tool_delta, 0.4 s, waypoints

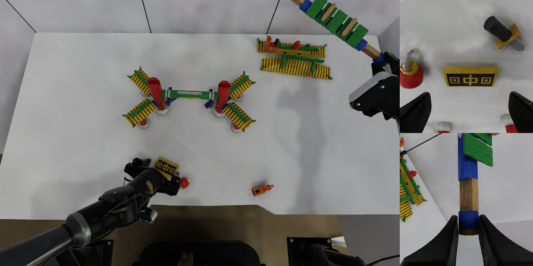R 361 437 278, 2 33 94, 36 -88 30, 20. L -102 703 108, 21 86 46, -91 1 41, 81. Camera 750, 0 96 29, 100 0 0

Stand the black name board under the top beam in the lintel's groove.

R500500500500500500480 L505501537500500502501
